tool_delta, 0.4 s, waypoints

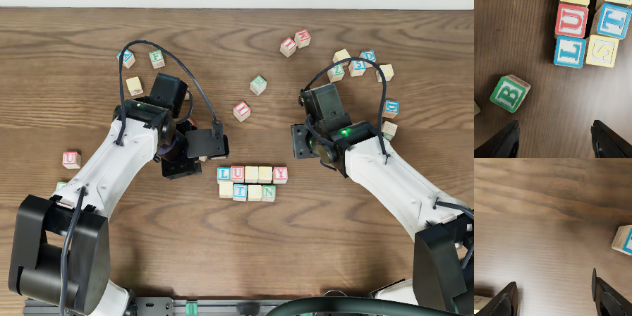R 165 815 335, -7 90 42, 99 1 14, 50. L -75 812 278, 32 95 5, 14 0 -99, 49. Camera 911, 1 94 33, 100 -2 0

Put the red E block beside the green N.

R569403534499515503501 L401496458500502499501
